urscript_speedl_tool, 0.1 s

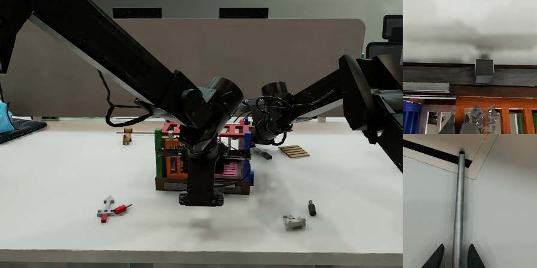R 135 332 907, -31 59 75, 92 -1 38, 22. L 9 286 626, 8 71 70, -99 1 11, 8. Camera 343, 0 32 95, 100 0 0

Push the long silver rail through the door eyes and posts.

speedl(in_tool([-0.002, -0.003, 0.003, 0.00, 0.00, 0.00]), a=5) # right
rq_move(193) # right
speedl(in_tool([0.000, 0.000, 0.000, 0.00, 0.00, 0.00]), a=5) # left
rq_move(255) # left
